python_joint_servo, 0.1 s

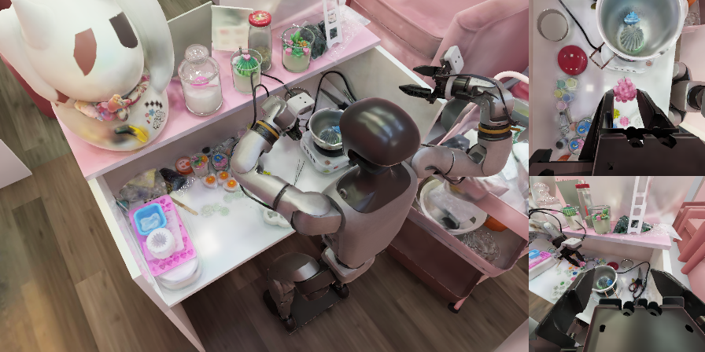R joints 40 -62 -106 -23 82 74 49, 165 -280 331, 88 36 -31, 36 -93 -5, 82. L joints -90 35 -54 -3 -33 78 -62, 282 -23 164, 1 -46 -89, -100 -7 2, 30. Camera -235 423 1005, 45 -30 -84, -55 -84 1
right.servo_j([0.699, -1.079, -1.852, -0.402, 1.437, 1.291, 0.854])
right.gripper.move(0.082)
left.servo_j([-1.565, 0.608, -0.944, -0.044, -0.577, 1.363, -1.080])
left.gripper.move(0.030)

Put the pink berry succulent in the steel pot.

left.servo_j([-1.616, 0.515, -0.923, 0.014, -0.580, 1.401, -1.058])
left.gripper.move(0.000)
